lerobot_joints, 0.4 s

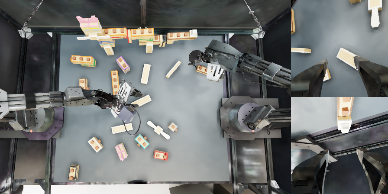R joints -43 0 30 -17 88 -17, 199 -351 111, -12 -51 -85, 95 -32 6, 48. L joints 12 4 39 75 -9 -24, 74 12 89, -1 -76 -65, -76 43 -49, 48. Camera 0 0 850, 11 -2 -99, 0 -100 2
{"right_j1.pos": -42.9, "right_j2.pos": 0.2, "right_j3.pos": 30.0, "right_j4.pos": -17.0, "right_j5.pos": 87.6, "right_j6.pos": -17.5, "right_grip.pos": 90, "left_j1.pos": 12.1, "left_j2.pos": 4.5, "left_j3.pos": 39.3, "left_j4.pos": 75.1, "left_j5.pos": -8.8, "left_j6.pos": -23.7, "left_grip.pos": 89}

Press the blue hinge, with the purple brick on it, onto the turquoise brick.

{"right_j1.pos": -42.9, "right_j2.pos": 0.2, "right_j3.pos": 30.0, "right_j4.pos": -17.0, "right_j5.pos": 87.6, "right_j6.pos": -17.5, "right_grip.pos": 90, "left_j1.pos": 13.7, "left_j2.pos": 4.3, "left_j3.pos": 34.6, "left_j4.pos": 72.6, "left_j5.pos": 3.7, "left_j6.pos": -17.0, "left_grip.pos": 91}
